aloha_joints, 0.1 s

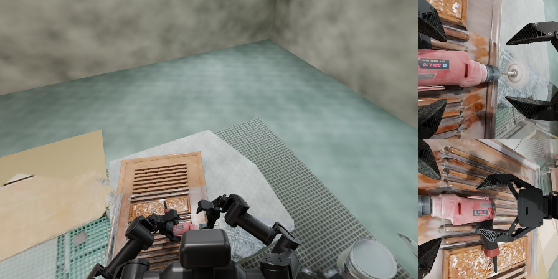R joints -36 -30 53 -113 3 46 67, 361 48 212, -12 63 -77, 98 19 0, 94. L joints 2 45 -18 -127 -4 43 -61, 346 125 167, 13 -62 -77, -98 -20 0, 95. Camera -106 -18 1414, 68 -1 -73, -2 -100 0
[0.035, 0.782, -0.318, -2.210, -0.074, 0.742, -1.067, 1.00, -0.631, -0.522, 0.919, -1.972, 0.044, 0.797, 1.168, 1.00]

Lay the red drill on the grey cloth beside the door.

[0.113, 0.862, -0.161, -2.298, -0.008, 0.770, -1.120, 1.00, -0.635, -0.496, 0.934, -1.963, 0.053, 0.809, 1.159, 1.00]
